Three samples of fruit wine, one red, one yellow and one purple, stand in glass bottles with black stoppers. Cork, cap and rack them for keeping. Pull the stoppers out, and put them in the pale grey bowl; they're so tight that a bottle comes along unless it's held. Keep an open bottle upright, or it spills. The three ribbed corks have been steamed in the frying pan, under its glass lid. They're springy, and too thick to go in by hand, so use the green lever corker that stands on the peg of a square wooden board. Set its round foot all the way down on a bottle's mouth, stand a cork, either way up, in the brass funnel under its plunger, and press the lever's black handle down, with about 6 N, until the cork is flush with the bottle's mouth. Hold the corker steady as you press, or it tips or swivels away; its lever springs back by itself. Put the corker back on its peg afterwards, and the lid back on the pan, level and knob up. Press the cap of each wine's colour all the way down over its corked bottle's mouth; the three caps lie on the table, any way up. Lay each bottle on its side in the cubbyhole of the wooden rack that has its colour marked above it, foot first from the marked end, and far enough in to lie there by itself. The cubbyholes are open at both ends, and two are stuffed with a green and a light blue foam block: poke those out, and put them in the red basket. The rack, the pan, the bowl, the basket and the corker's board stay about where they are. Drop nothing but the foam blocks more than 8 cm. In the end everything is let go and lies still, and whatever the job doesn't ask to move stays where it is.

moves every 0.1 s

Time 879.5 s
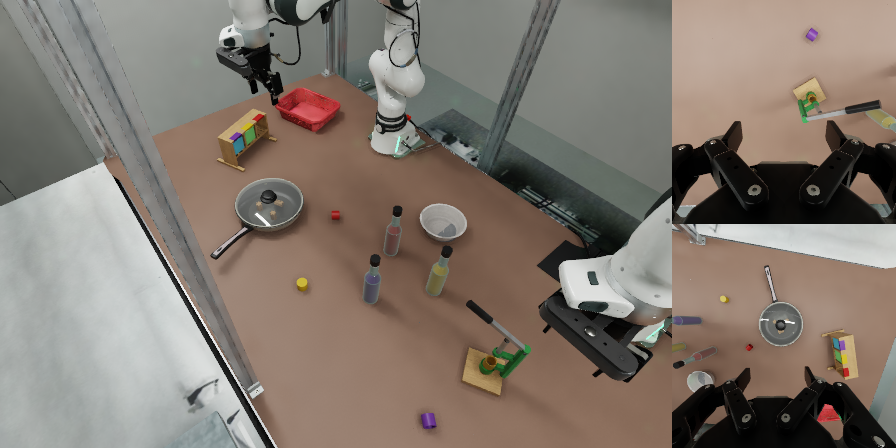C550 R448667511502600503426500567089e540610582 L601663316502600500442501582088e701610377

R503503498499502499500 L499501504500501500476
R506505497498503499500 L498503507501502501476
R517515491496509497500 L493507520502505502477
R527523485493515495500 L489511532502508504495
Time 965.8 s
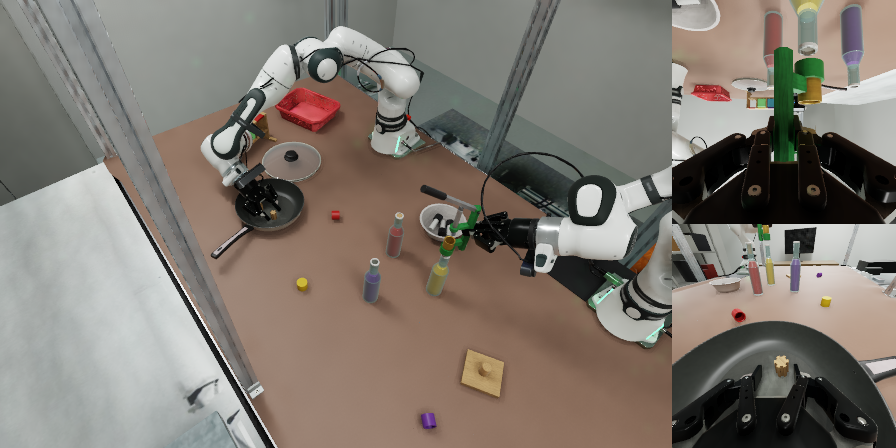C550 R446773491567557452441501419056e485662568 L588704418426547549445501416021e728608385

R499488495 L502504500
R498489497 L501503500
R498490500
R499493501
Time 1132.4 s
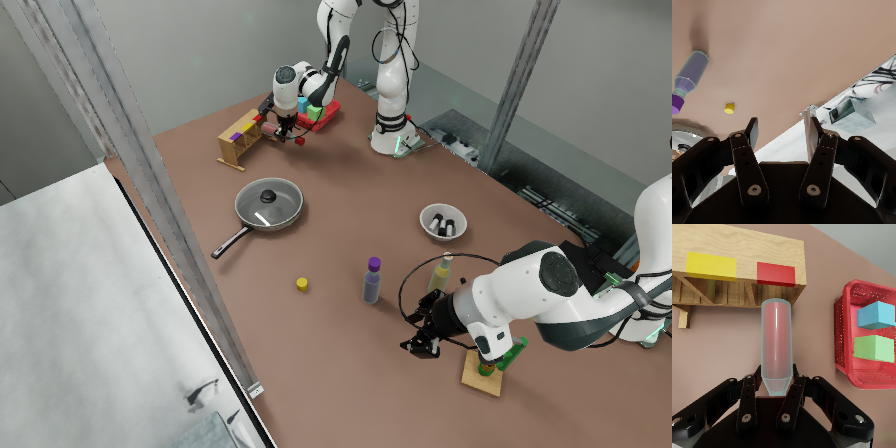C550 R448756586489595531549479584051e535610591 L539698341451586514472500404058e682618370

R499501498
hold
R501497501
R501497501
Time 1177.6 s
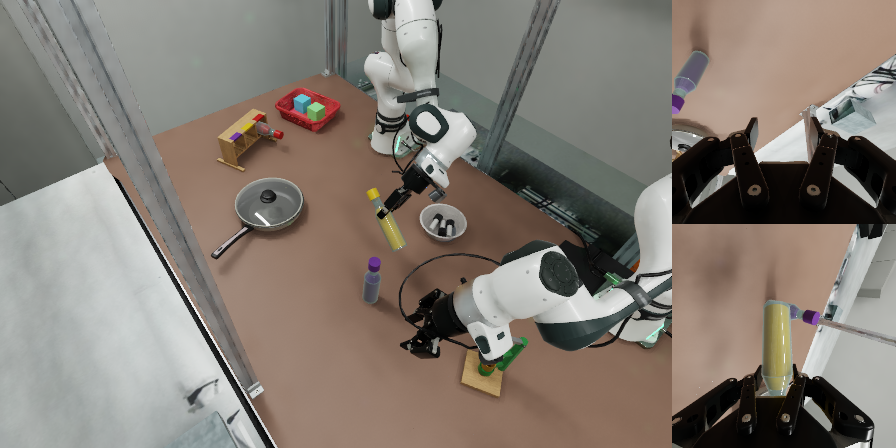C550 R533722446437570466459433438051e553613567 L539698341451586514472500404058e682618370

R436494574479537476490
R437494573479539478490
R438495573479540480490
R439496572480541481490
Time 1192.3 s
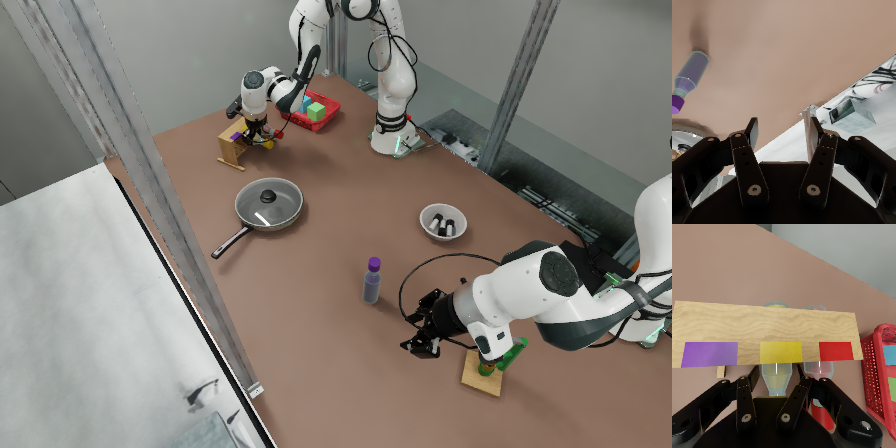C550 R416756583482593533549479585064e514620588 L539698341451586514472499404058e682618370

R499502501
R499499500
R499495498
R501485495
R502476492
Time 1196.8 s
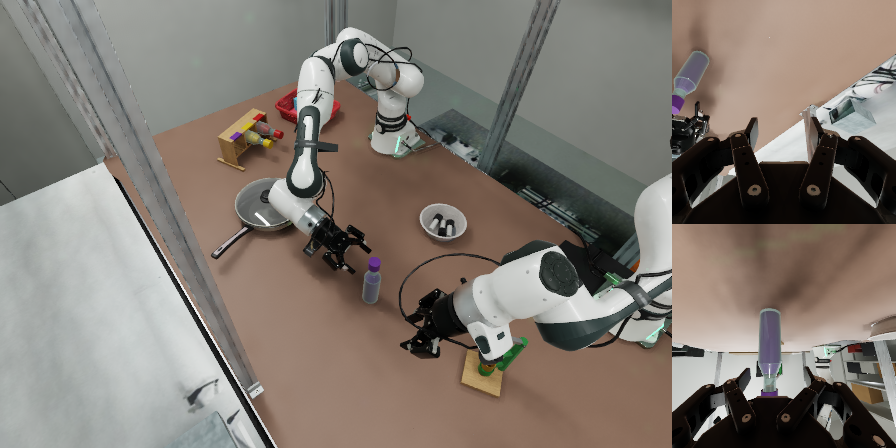C550 R524745417578536448556498583088e501655547 L539698341451586514472499404058e682618370

R488497488498505499500
R489497488498505499500
R491498490498505499500
R494498493498503499500
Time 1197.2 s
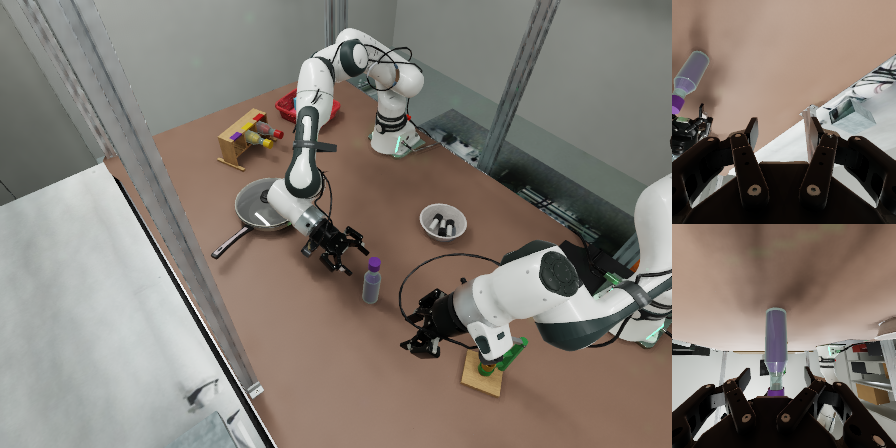C550 R522745414576535445559499581088e501655546 L539698341451586514472499404058e682618370

R497499497
R498499499
R498498501
R499498501
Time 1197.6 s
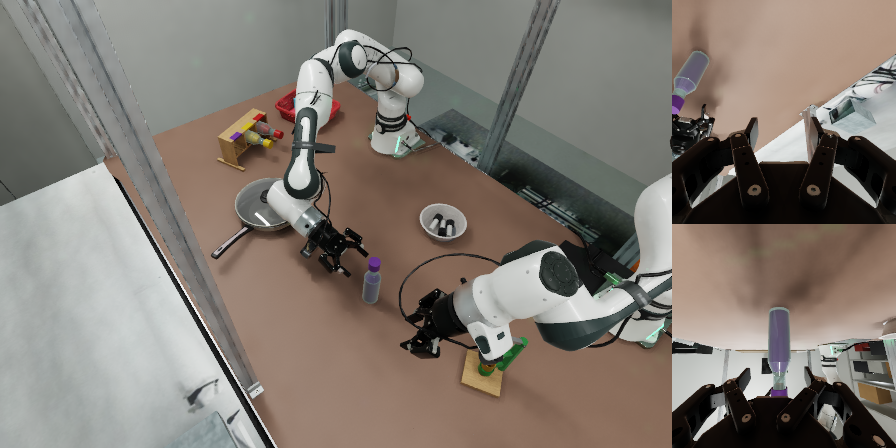C550 R521745413575534444560500580088e501656546 L539698341451586514472499404058e682618370

R500499502
R501499502
R502500502
R502500502
R502501502
R501501502
R501501502
R501501502
R501501502
R501501502
R501501502
R501501502
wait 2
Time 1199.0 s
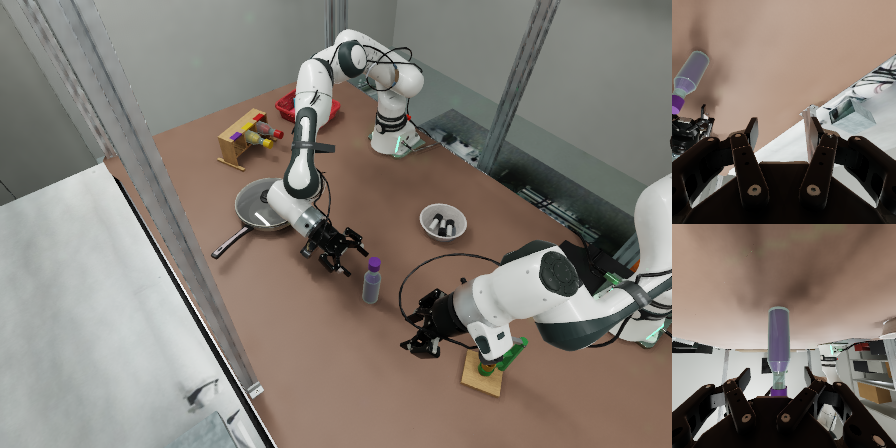C550 R522745414576534444560500580088e501657546 L539698341451586514472499404058e682618370

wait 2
R503501498
R506503496
R514506490
R522510484
R526512479
R527514475
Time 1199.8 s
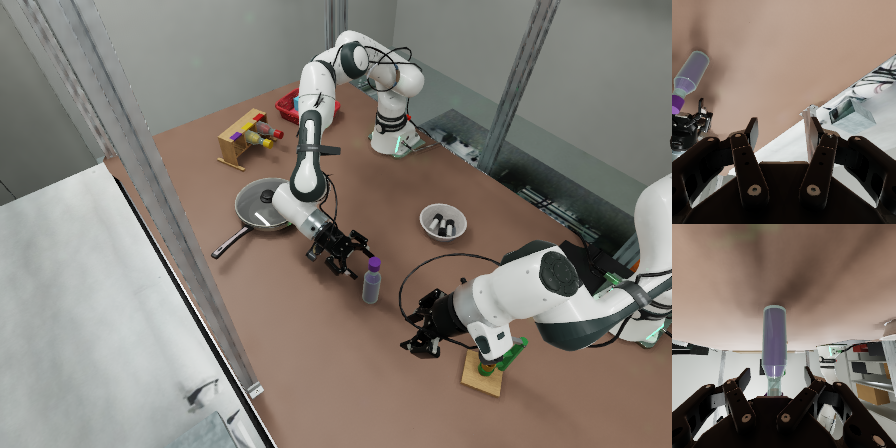C550 R527747412576535445558500581088e502657545 L539698341451586514472499404058e682618370

R521512477
R513508479
R504504482499503499500
R498501485499503499500
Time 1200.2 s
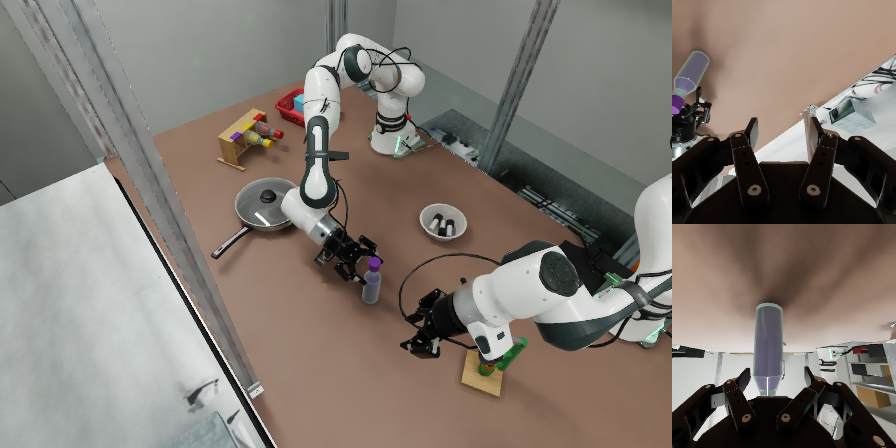C550 R533749410576536446558499581088e504659542 L539698341451586514472499404058e682618370

R496500486499503498500
R496500487499502498500
R497500487499502498500
R497500488
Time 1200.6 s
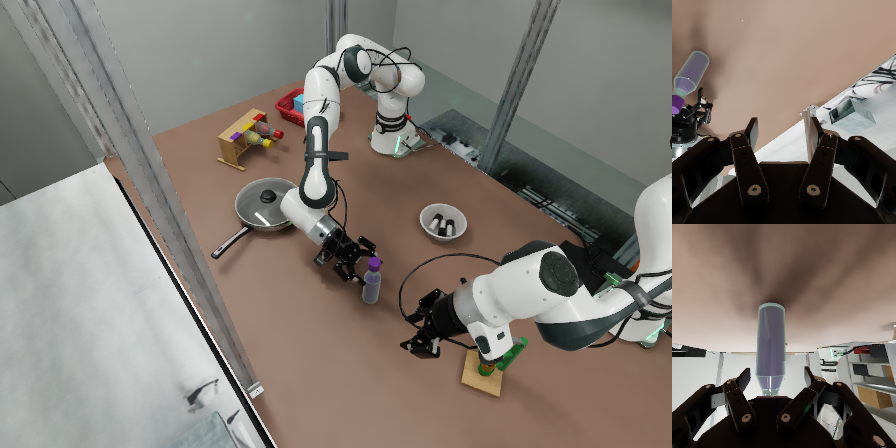C550 R532749409576536445559500581088e504659542 L539698341451586514472499404058e682618370

R499500489499502498460
R500501492499501499460
R501501495500501499460
R500500498500501500460
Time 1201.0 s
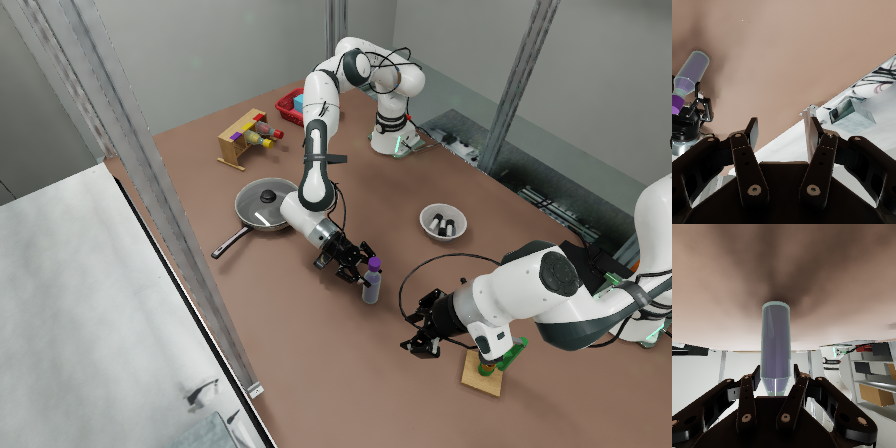C550 R532750406576534444560500580053e504661541 L539698341451586514472499404058e682618370

R500499500500500500460
R500499501500500501460
R500499501500500501460
R500499501500500501460
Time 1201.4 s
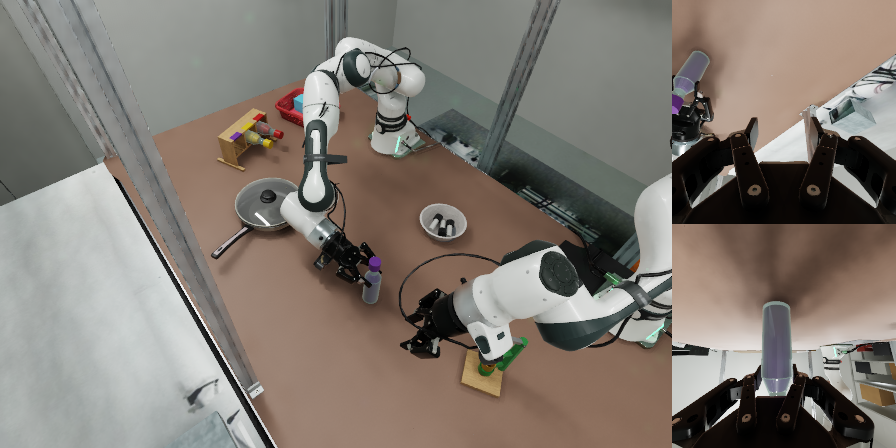C550 R532750406576534444560500580051e504662540 L539698341451586514472499404058e682618370

hold
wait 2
R500499502
R500495502
R500491502
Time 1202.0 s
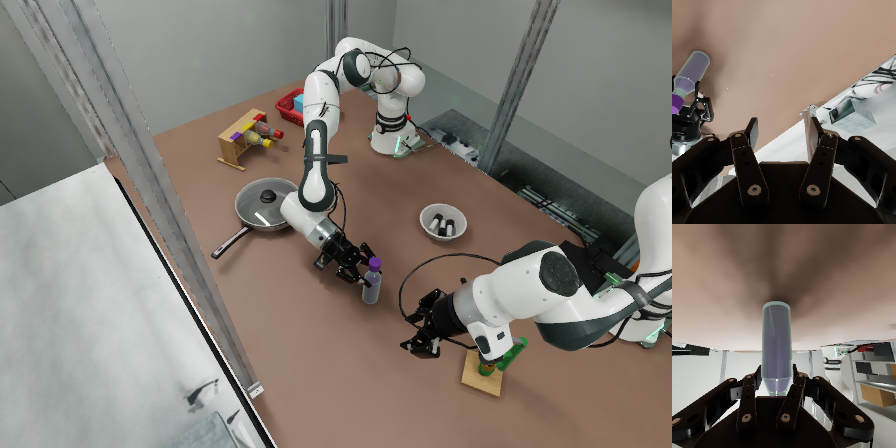C550 R532750406575534443560500580051e504661540 L539698341451586514472499404058e682618370

R500480502
R501469503
R501459504
R502453505
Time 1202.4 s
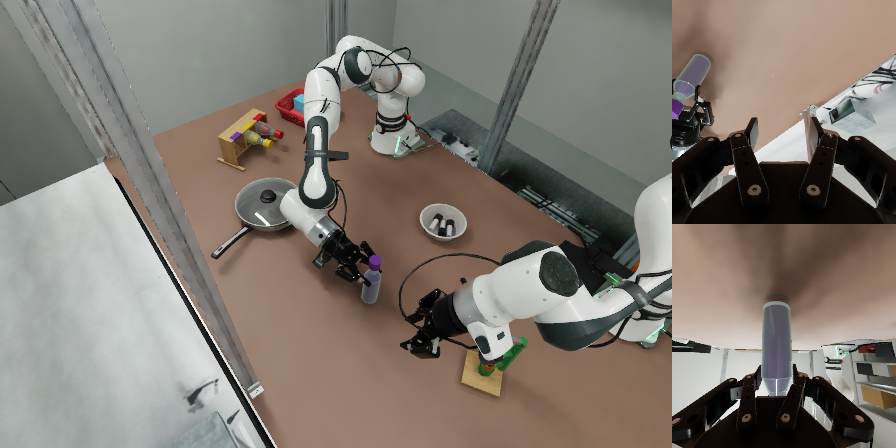C550 R531745404574534443560502580051e504659541 L539698341451586514472499404058e682618370

R502458507
R503465510
R502476511502499497490
R502484512502499497490
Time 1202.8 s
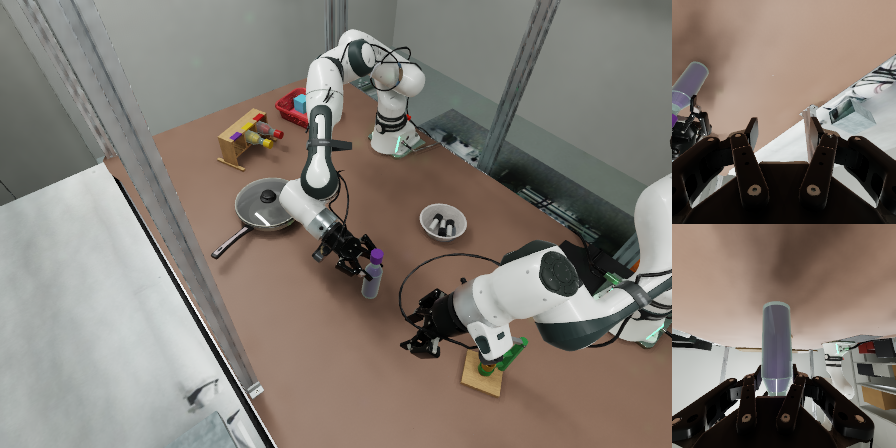C550 R531737404574536443560502580051e506654542 L539698341451586514472499404058e682618370

R502489511501499497490
R502490510501499497490
R502489509501499497490
R501488508501499497490
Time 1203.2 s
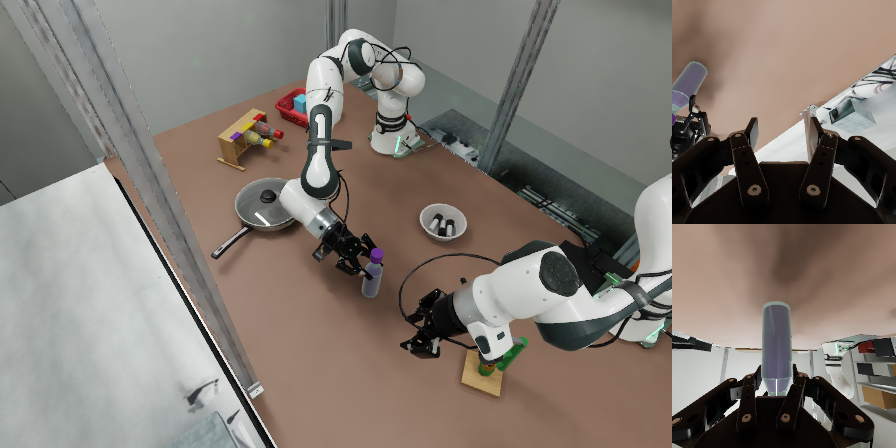C550 R531737404574536443560501580051e506654543 L539698341451586514472499404058e682618370

R501488508501499497490
R501490506
R501494504
R502498502
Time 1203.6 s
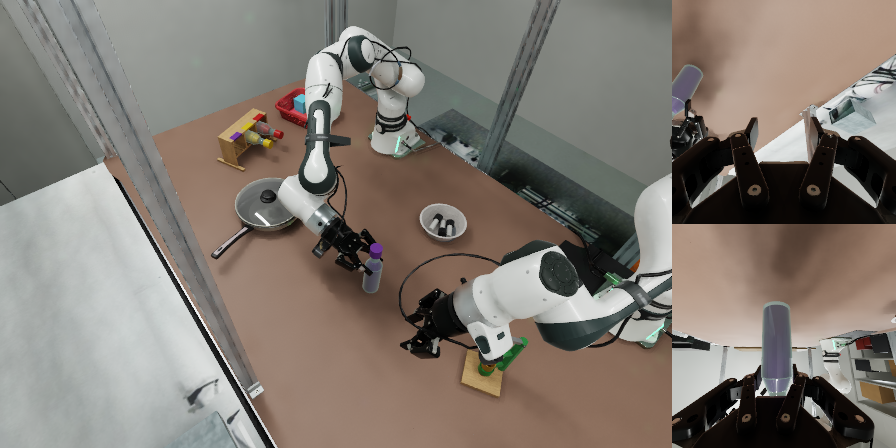C550 R531734406575535444560499580051e506652544 L539698341451586514472499404058e682618370

hold
R501502499
R500502498
R499501498
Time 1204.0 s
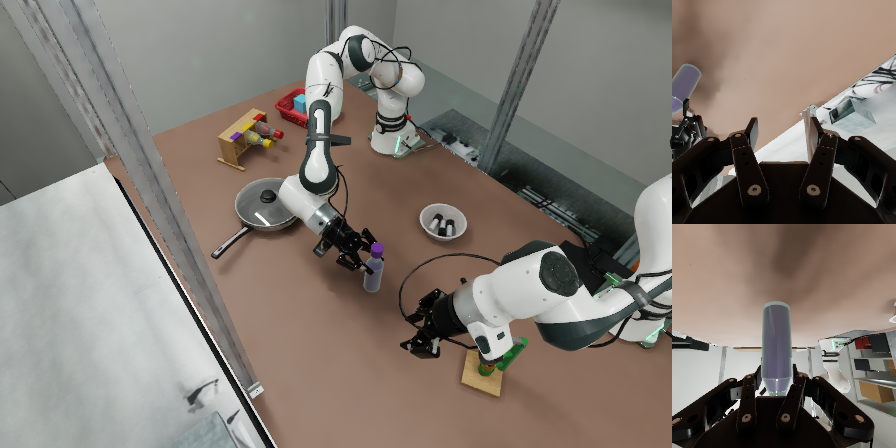C550 R532734407575535444560499580051e506651544 L539698341451586514472499404058e682618370

R499501497
R499501497
R499501498
R499501497
R499501498
R499501497
R499501497
R499501497
R499501497
R499501497
R499501498
R499501498
R500501498
hold
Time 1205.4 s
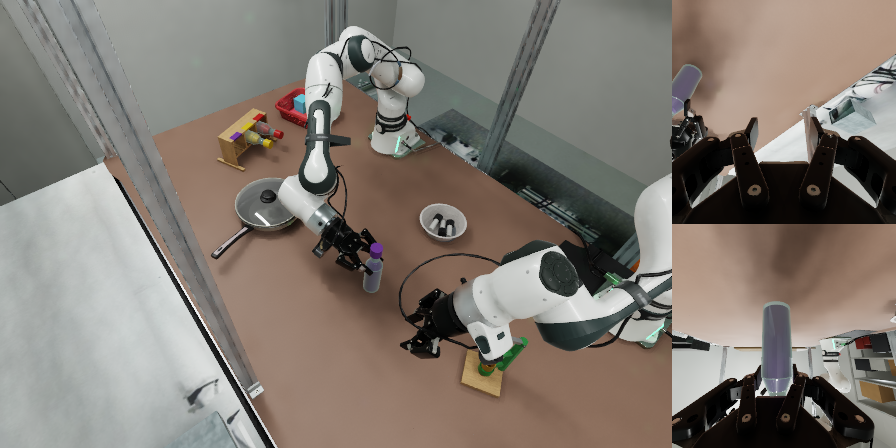C550 R532734406575534444560499580051e506652544 L539698341451586514472499404058e682618370

hold
hold
hold
hold
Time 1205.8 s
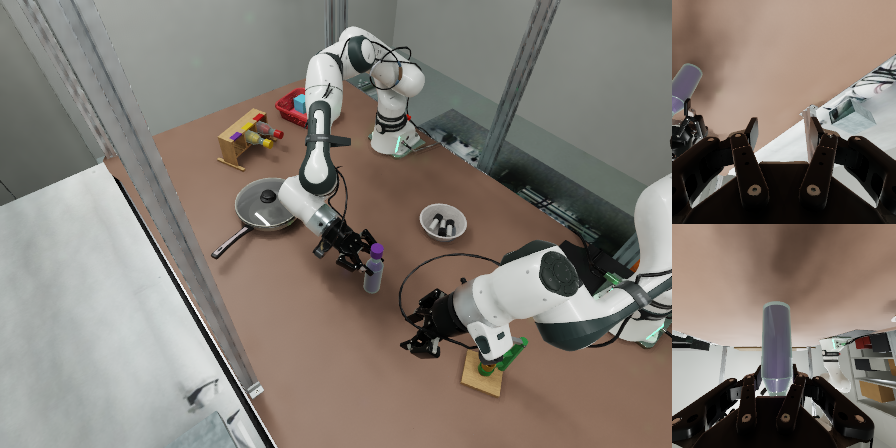C550 R532734406575534444560499580051e506652544 L539698341451586514472499404058e682618370

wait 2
R498499503501500501490
R497497505502500503490
R491491515504499507490
R485486525507499510490
R475482544512498516490
R469480563516496520490
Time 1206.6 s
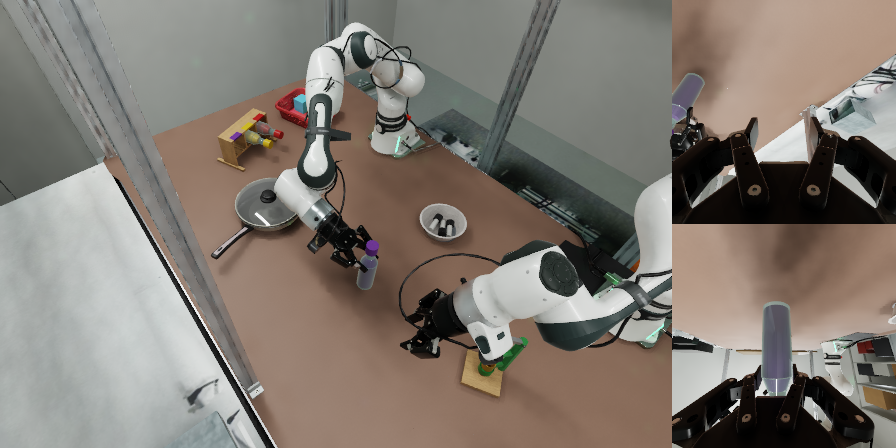C550 R526731408572541445561500580051e508647546 L539698341451586514472499404058e682618370

R464482581518495522490
R460483593519495523490
R456489600519496522490
R455494602519496522490
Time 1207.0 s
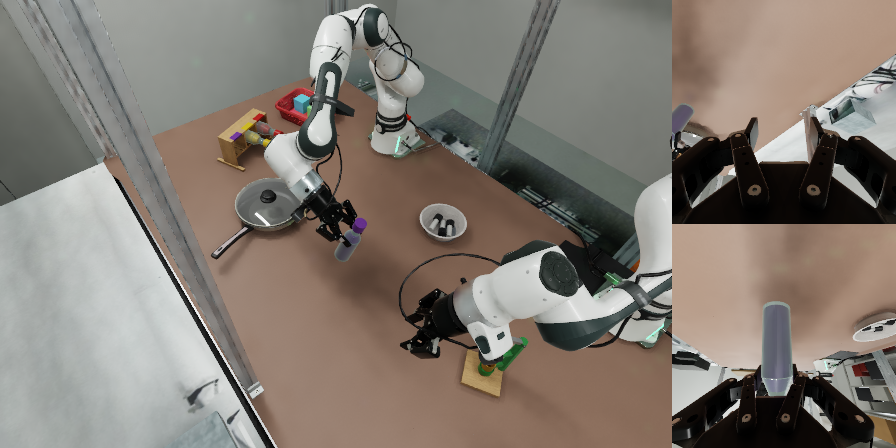C550 R514725427564562454558501582051e515632556 L539698341451586514472499404058e682618370

R455499602519496521490
R456501601519496520490
R456502599518497519490
R456502598518497519490
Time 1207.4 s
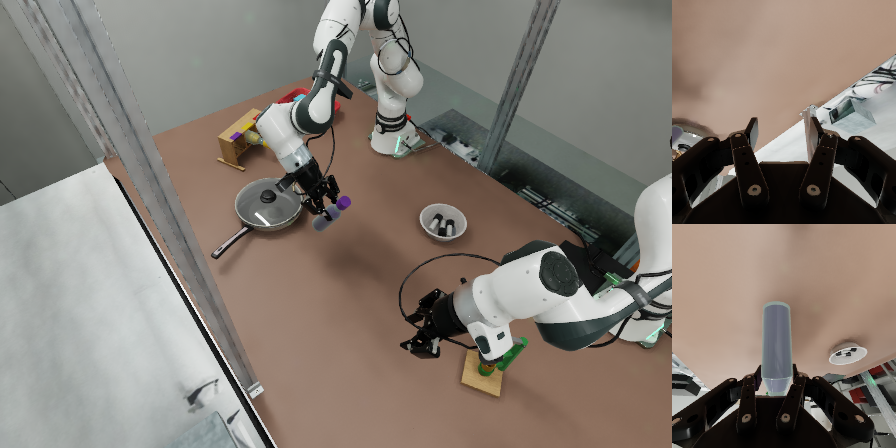C550 R500724450553578466555499584051e523622565 L539698341451586514472499404058e682618370

R455503598518497519490
R455503598518497519490
R455504598518497519490
R455505598518497519490
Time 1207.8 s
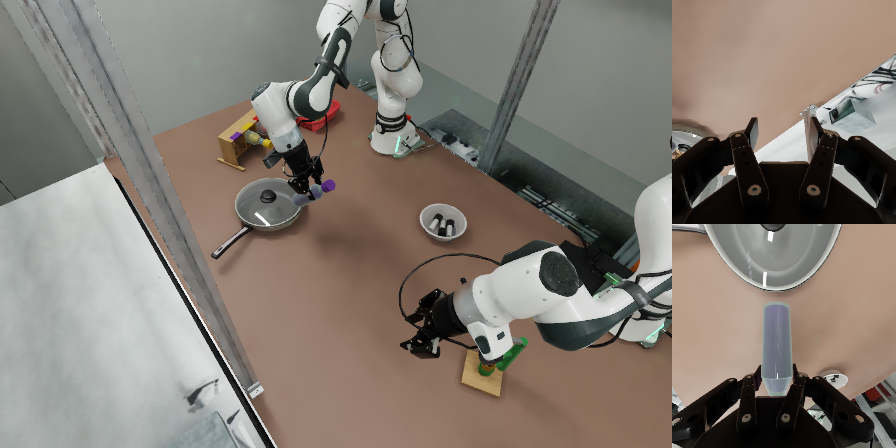C550 R485725473539590479553497585051e529616572 L539698341451586514472499404058e682618370

R456506598518497518490
R456507598518497518490
R456509598518497518490
R456510597518496518490
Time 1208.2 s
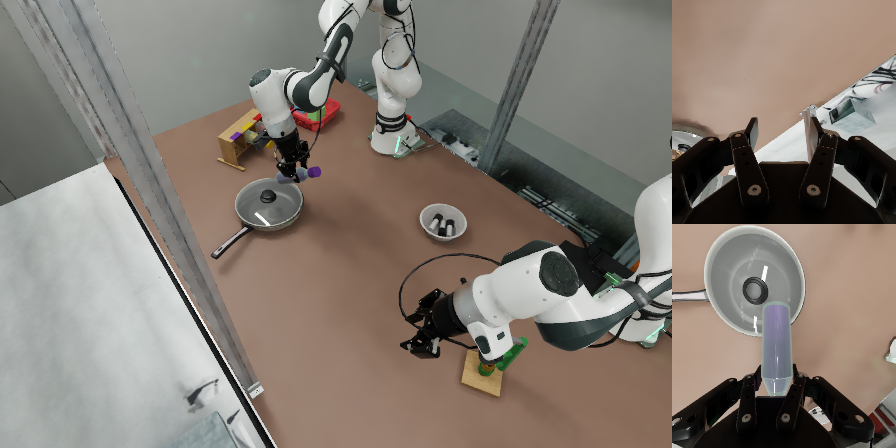C550 R471728496525597494551492586051e533613577 L539698341451586514472499404058e682618370

R455513595518496519490
R455516593518496520490
R456521590518496520490
R458524588518496519490
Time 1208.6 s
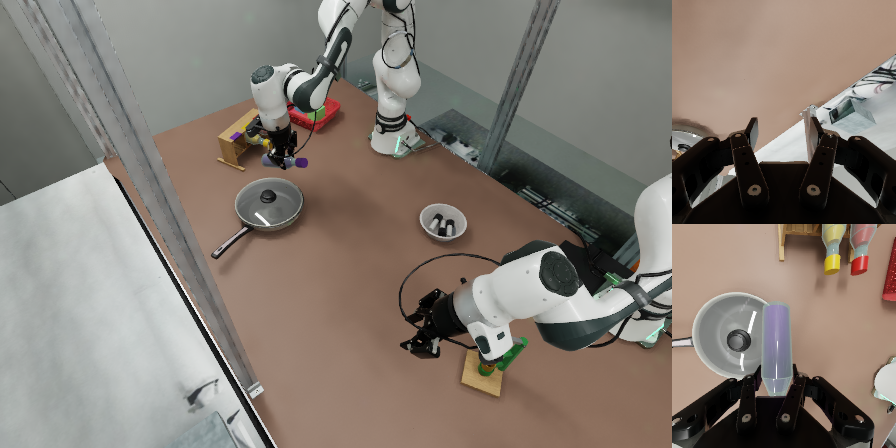C550 R457734519508599510550487586051e534612580 L539698341451586514472499404058e682618370

R462528582517496519490
R465531576517495518490
R472534564515495516490
R477537553514496514490
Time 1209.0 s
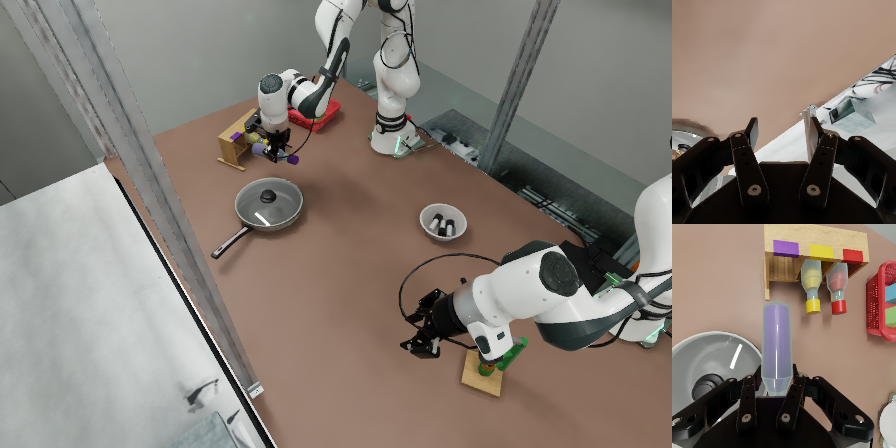C550 R447743538491596525551482584051e532613581 L539698341451586514472499404058e682618370

R480536541511496511490
R482533534509496509490
R480527529507496506490
R478520527505497505490
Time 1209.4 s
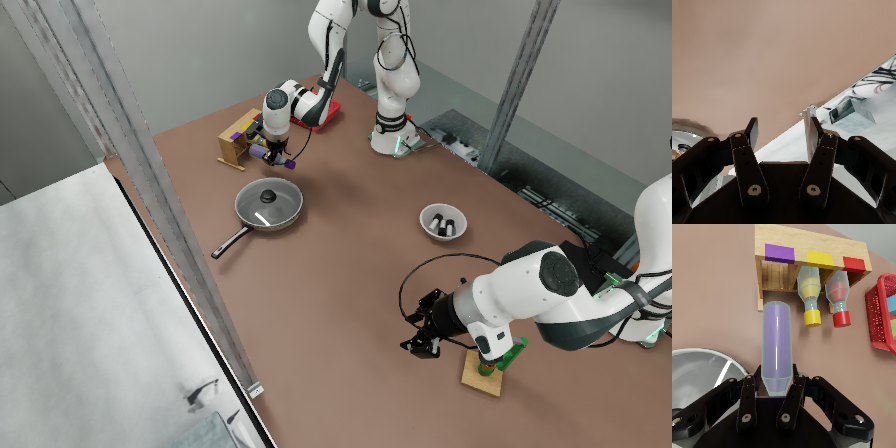C550 R442753545484593532551480584051e526615580 L539698341451586514472499404058e682618370

R475513525504497503490
R472507524503497503490
R472503522503497503490
R474502521503496502490
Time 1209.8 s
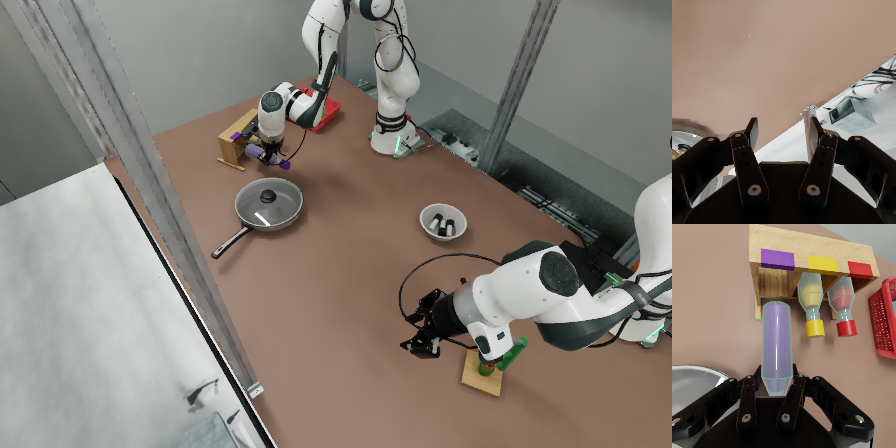C550 R436756549483593533552480583051e521617579 L539698341451586514472499404058e682618370

R478501519503496502490
R481501518503495501490
R484501516503495501490
R487500515503495501490e498501499
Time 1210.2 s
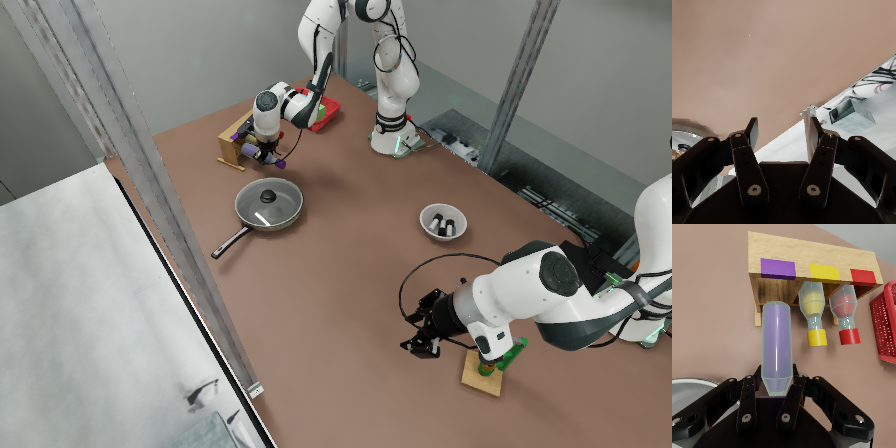C550 R432757551483593533553480582051e519618580 L539698341451586514472499404058e682618370

R490500514503495501490e500500499
R493499512503495501490
R496499509503495501490
R497498507502495501490
